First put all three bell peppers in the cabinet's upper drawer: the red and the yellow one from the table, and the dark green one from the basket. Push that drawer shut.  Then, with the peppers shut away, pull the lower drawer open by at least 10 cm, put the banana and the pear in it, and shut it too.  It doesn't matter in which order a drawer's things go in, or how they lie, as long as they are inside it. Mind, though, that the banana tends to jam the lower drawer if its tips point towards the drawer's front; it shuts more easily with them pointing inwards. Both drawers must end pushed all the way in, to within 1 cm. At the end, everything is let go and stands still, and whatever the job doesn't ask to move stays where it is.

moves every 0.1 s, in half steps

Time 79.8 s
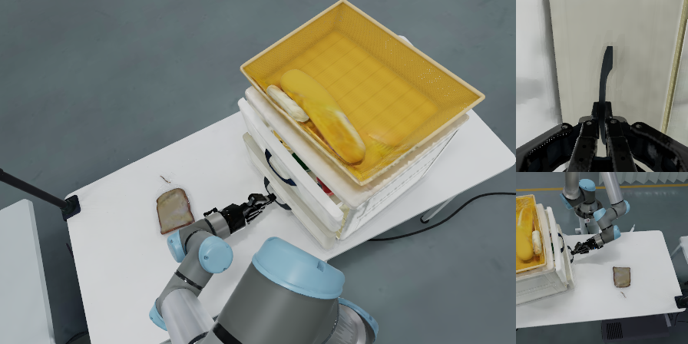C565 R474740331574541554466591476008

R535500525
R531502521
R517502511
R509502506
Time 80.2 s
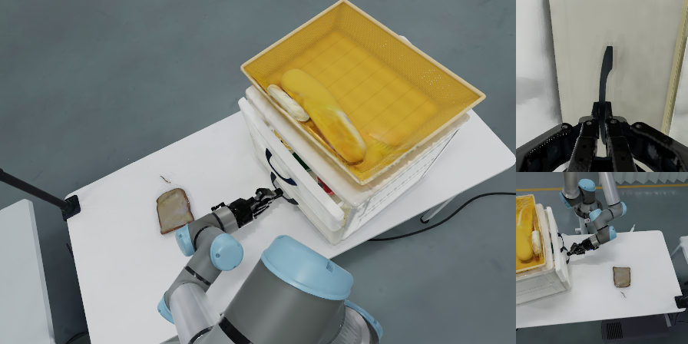C565 R478740334574541554466591476008

hold
hold
hold
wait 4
R500500500500502500514
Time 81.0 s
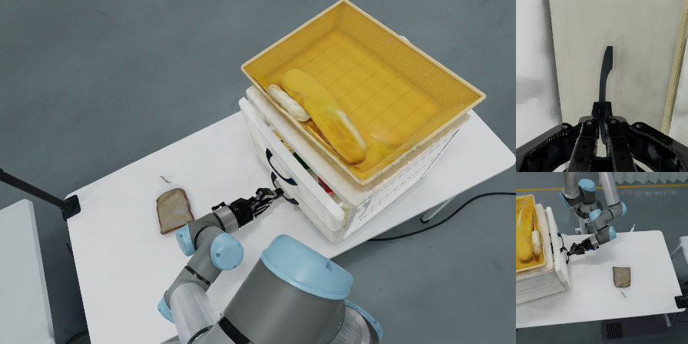C565 R478740334574541553467591476008

R500500500500502500514
R500502500500500500514
R501502498500500500505
R501502498
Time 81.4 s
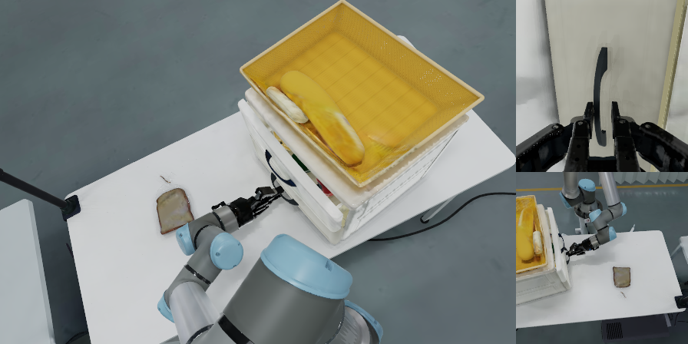C565 R478740334574541553467591477022

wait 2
R501504496
R501502496
R501502498
hold
R487496489500500500516
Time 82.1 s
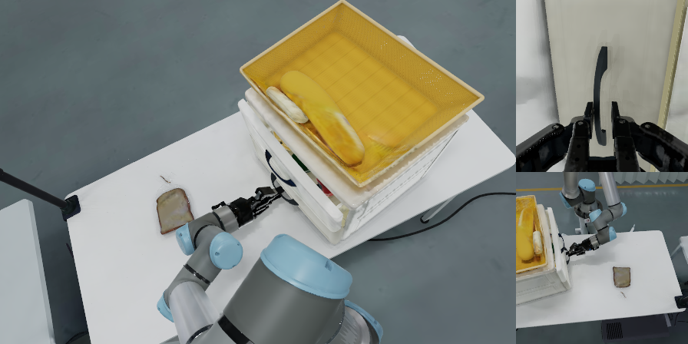C565 R478740334574541553467591476022

R474488479500500500516
R450470463500500500540
R438456456499500502540
R431434451499500502540
